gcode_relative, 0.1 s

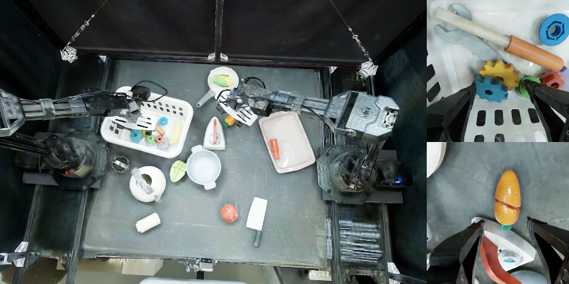R 176 -56 46, 5 8 -100, -60 -79 -9, 51. L 114 260 40, 0 0 -100, -19 -98 0, 60. Camera -164 -11 962, 26 1 -97, 5 -100 0

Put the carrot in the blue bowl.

T1 G91 G1 X0.2 Y-0.5 Z-2.0 A0.2 B0.0 C0.0 S50.2
T2 G91 G1 X0.0 Y0.0 Z0.0 A0.0 B0.0 C0.0 S60.2
